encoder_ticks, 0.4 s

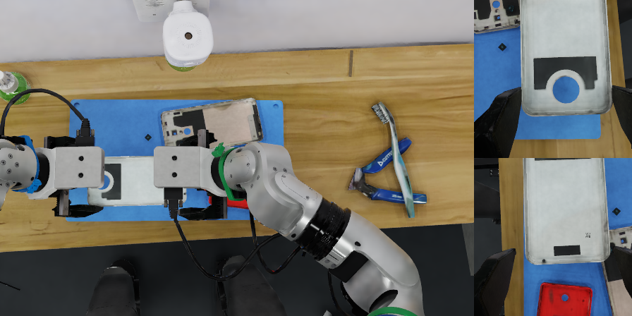R joints -47 -22 48 4 -3 48 55, 250 35 84, -1 56 -83, 100 3 0, 79. L joints -41 58 -48 16 -12 1 -60, 248 154 79, 2 -56 -83, -100 -3 0, 69. Camera 144 9 864, 18 -6 -98, 1 -100 6
1513,1803,2597,2089,2010,2589,2675,79,1587,2708,1503,2225,1911,2059,1361,69

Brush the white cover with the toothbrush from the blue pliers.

1629,1657,2484,1896,2040,2646,2677,39,1627,2765,1515,2140,1931,2060,1429,28
